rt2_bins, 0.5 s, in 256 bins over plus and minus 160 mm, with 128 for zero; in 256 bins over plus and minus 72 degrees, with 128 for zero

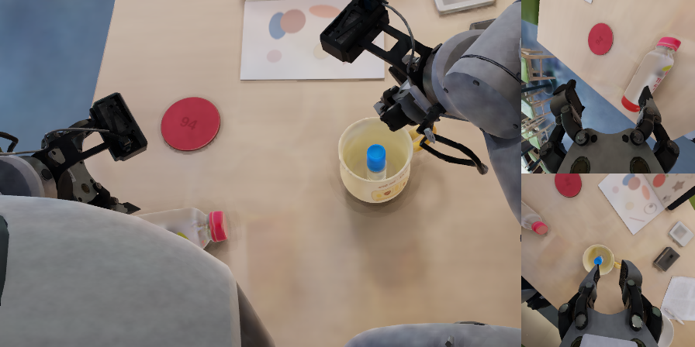R 397 -230 180, 38 38 -84, 77 -63 7, 36. L 322 120 136, 53 -21 -82, -77 -52 -37, 101. Camera -5 -200 867, 40 16 -90, 6 -99 -14

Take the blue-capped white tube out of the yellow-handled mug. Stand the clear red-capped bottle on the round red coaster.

0 115 134 107 121 138 145 179 96 108 110 142 133 112 43
